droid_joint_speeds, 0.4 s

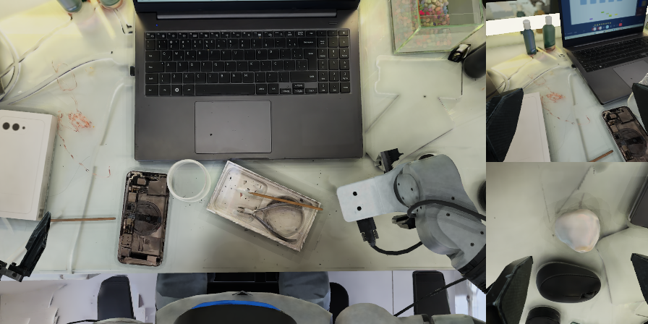R joints -51 -99 44 -40 15 31 78, 190 -214 81, -1 0 -100, 97 25 -1, 74. L joints 15 46 93 -44 -38 81 -79, 166 283 188, 89 -37 -28, -37 -93 4, 82. Camera 161 6 862, 9 -1 -100, 0 -100 1

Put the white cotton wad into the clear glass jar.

[0.21, 0.26, 0.22, -0.01, -0.29, 0.11, -0.26, 0.09, 0.00, 0.00, 0.00, 0.00, 0.00, 0.00, 0.00, 0.00]
